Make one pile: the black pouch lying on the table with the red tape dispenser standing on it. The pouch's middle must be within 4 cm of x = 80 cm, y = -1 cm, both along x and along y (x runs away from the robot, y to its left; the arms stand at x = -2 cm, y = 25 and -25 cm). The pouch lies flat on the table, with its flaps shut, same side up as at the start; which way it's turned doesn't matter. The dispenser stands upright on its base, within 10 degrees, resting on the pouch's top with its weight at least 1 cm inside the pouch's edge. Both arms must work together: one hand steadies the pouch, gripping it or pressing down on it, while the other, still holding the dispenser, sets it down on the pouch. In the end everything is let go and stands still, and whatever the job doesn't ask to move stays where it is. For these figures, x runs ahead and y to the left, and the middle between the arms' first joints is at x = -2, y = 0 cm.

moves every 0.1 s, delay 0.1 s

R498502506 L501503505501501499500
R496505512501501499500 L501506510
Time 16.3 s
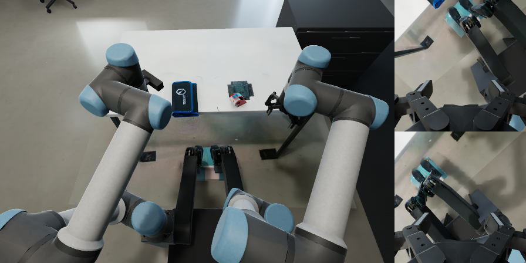C559 R575669360499600498572500431085 L448664362500600502575501434085

R490511528503502498500 L502514524503504497500
R484517543504504496500 L503522536505506495500
R477525560505505495500 L505532550507509493500
R472531573506506494500 L506540561509511492500
R468538582507507493500 L506548568509512490500
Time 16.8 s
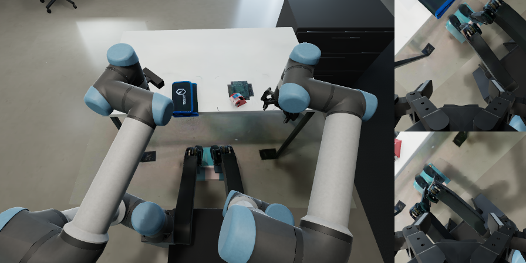C559 R572672370502600501571500429085 L450668370505600506572501430085

R465542588507508492500 L506553572510513489500
R464545591508508492500 L506557574510513488500
R463547593508508492500 L506560574510513488500
R463550592508508491500 L506563572510514488500
R464552592508508491500 L506565570509514487500
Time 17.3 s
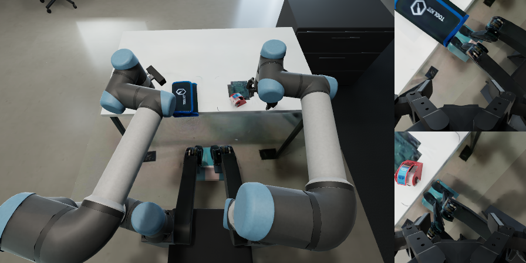C559 R564684396510599508565500424085 L453682392518597515562501422085

R465555589508508491500 L506567567509514487500
R466558587508508491500 L506569564509514487500
R468558580507508491500 L505567558508513487500
R471557574507508491500 L504565552507512487500
R476551561506507492500 L503557542506511488500
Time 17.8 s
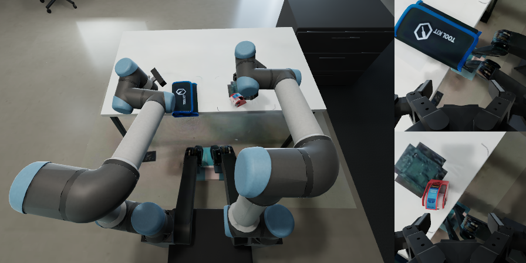C559 R555699423521597515558500419085 L456701412534592520550501414085

R480545550505506493500 L503550533505509490500
R485534536503504495500 L502538523503507493500
R489525524502503497500 L501528515502505495500
R493516514 L500519508501503497500
R496510508 L500512504
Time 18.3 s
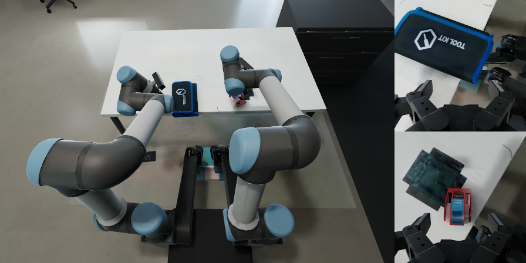C559 R550711438528594518553500415085 L457715422545587521542500409085

R498506504 L500508501
R499504502 L500506499
R499503501 L499504498
R499502500 L499504498
R499502500 L499503498
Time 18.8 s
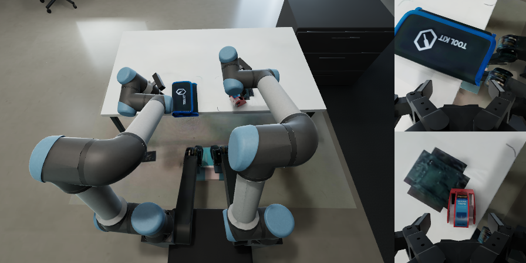C559 R549713439529594518553500415085 L457716423545587521541500409085

L500502499
hold
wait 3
R504504501 L501505499
R507509502500501500500 L503510498
R510520504500502500500 L505520496
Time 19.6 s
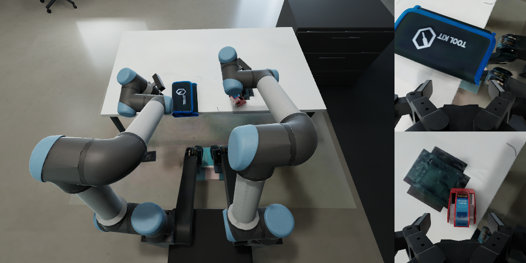C559 R549713439529594518553500415085 L457717422545587521541500409085

R512530504500503500500 L507529495
R513538504500503500500 L508536494
R512542504500503500500 L508540494
R511541503 L509540498
R510539503 L509538501
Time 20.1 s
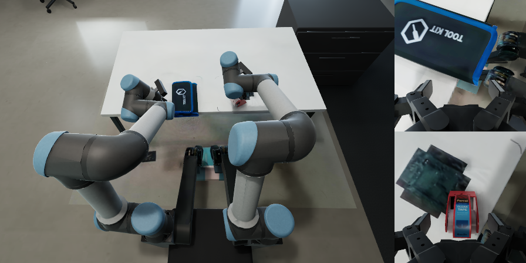C559 R552722441529594518551501414085 L459727421545587521541500409085

R508531502 L514530510
R506523501 L519522517
R505515500 L527514526
R503510499 L533507533
R503506499499500500460 L540503541
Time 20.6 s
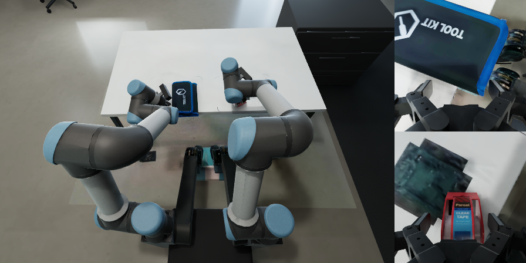C559 R553729442529594518550501413085 L464735425545587520541500409085

R502505498499500500460 L545500546
R502503498499500500460 L549499550
R502503498499500500460 L551499552
R502503498499500500466 L553498553
R502502499499500500480 L553498554
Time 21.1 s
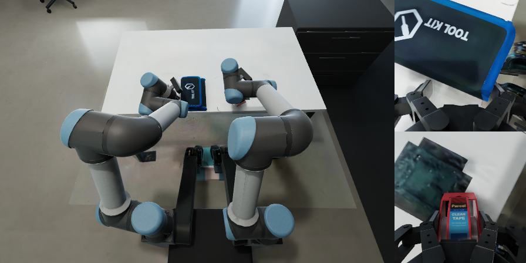C559 R554730442529594518550501413055 L476735437545587520542500409085

R501492499499500500480 L553498554
R501483500499500500480 L553498554
R496462508500493500490 L551498552
R491442517500486500490 L550499550
R479432538501470500490 L544499543
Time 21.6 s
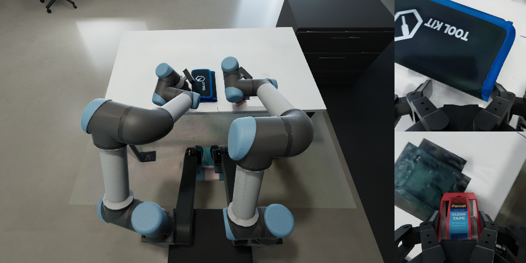C559 R554727442529594517551499414055 L492735452545587521542500409085

R468428556501457500490 L538499538
R456439573501445500490 L527495527
R447451584501437500490 L517492518
R439469591501432500490 L508476510
R433482593501430500490 L501460504
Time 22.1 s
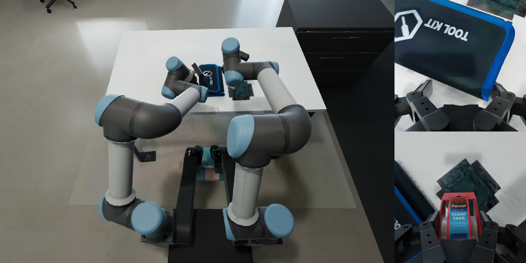C559 R544709462517594528587500451055 L502734462545587520541500409085

R429495590502430500490 L500450499502494496460
R426505585502432500490 L500442496504489493460
R431511571502443501490 L513452500507483490460
R436514559501454501490 L525464504509479488490
R450513542501469500490 L533476508509480488460
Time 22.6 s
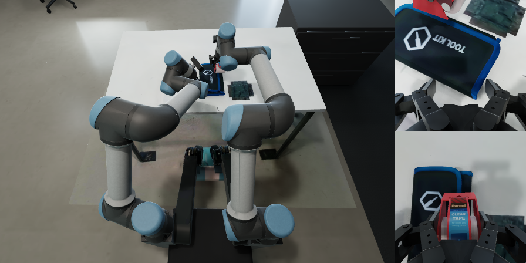C559 R526709486496594533599500511055 L503723461547584526548500412068

R462510528501481500490 L537485510508483489460
R475506516501489500490 L529490508506488492460
R484502509501495500490 L520493506504493495460
R490500504 L512497503502496497460
R493498502 L506498502501498499473
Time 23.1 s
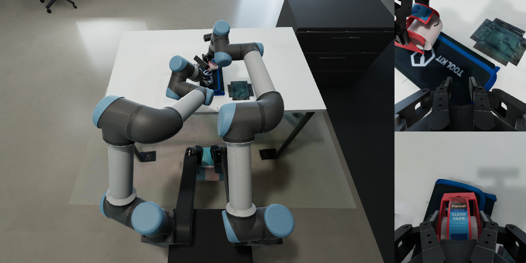C559 R517713495490594532595500531055 L512718464550577539562500421020

R495497501 L503499501500499500487
R496497501 L502500500500499500494
R497497501
R498498500
hold
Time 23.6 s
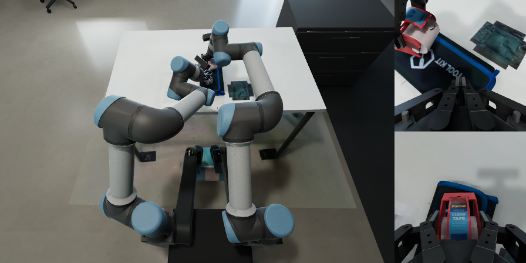C559 R515712495489594533595500532055 L513718464550577540563500422001

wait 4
R500501500 L500505500
R500503500 L500511500
R500506500 L500518500
R500509500 L500524500
R500512500 L500523500
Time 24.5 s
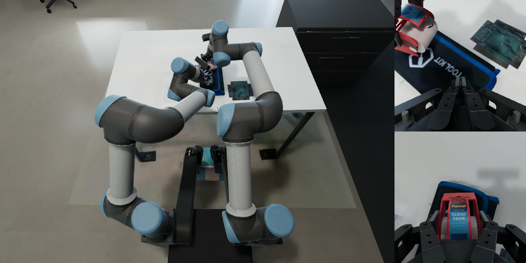C559 R515713495489594533595500532055 L513721464550577540563500422001

R500515500 L500520500
R500515500 L500514500
R500516500 L500509500
R500514500 L499508500
R500512500 L499508499
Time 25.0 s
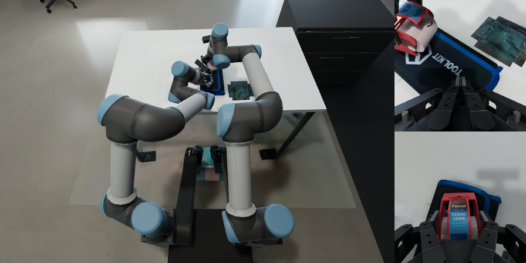C559 R515716495489594533595500532055 L513723464550576541563500422001

R500509500 L499508499
R500507500 L499508499
R500505499 L499508499
R500504499 L499508499
R500504499 L499508499
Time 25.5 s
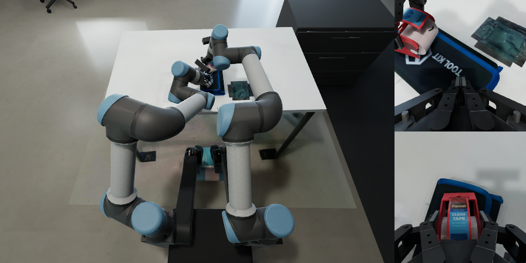C559 R515717495489594533595500532055 L513723464550576541563500422001

R500503500 L499508499
L499508499
L499508499
L499508499
R500500500499500500530 L499508499
R500500500499500500530 L499508499
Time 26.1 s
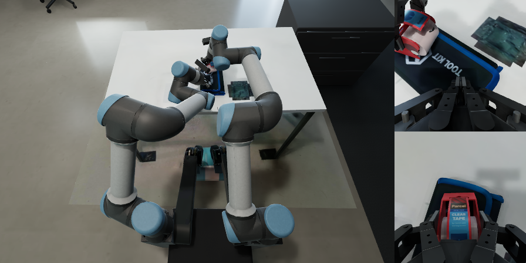C559 R515718495489594533595500532055 L513724464550576541563500422001

R500499500499500500530 L499508499
R500499500500500500530 L499508499
R501492498500500500521 L497501498
R502486497500500500506 L495493497
R504472492 L487477492499500501540
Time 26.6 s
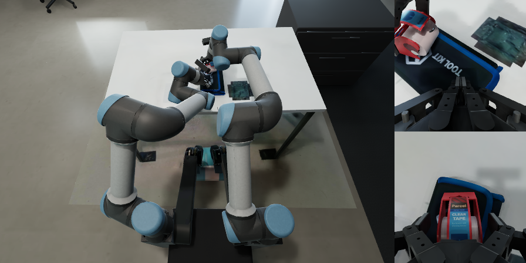C559 R515718495489594532595500532085 L513723464551576541563500422001

R506458487 L479462488499500501540
R509443482 L466450482499500500540
R513432479 L456443478499500500540
R521429474 L446444473500500500540
R527429471 L439446470500500500540
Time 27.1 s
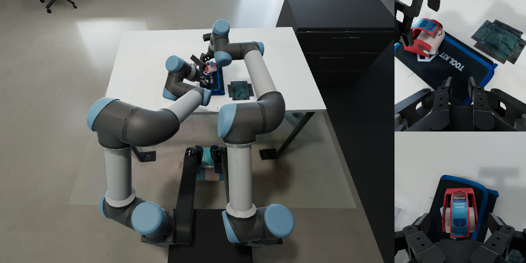C559 R516708491489594531595500532085 L506713460550577540563500422032

R532435470 L438452470500500500540
R534441470 L439458471500500500540
R529454475 L451468476500500500539
R524464480 L462477482500500500527
R516475487 L476485488500500500512
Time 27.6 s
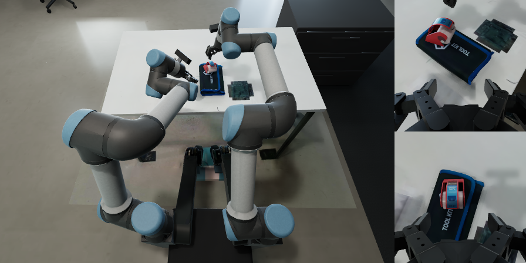C559 R524692482489594531595500532085 L489700453550577540563500422077

R511483492 L485491493
R507488495 L492494496
R505491497 L495496497
R503492498 L497497498
R503492499 L498497499
